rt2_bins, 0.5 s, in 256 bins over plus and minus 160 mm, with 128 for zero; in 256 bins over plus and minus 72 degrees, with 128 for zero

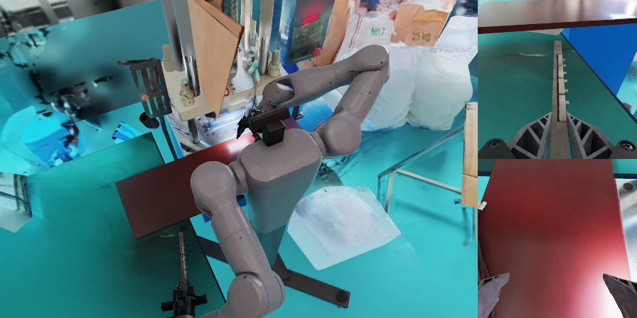R 261 -22 151, -2 57 -82, 100 4 0, 82. L -95 368 34, 86 -23 -46, -26 -97 0, 13. Camera -396 307 1159, 50 -24 -83, -43 -90 0

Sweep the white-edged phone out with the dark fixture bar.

0 128 128 128 128 128 128 0 139 122 121 129 129 127 255
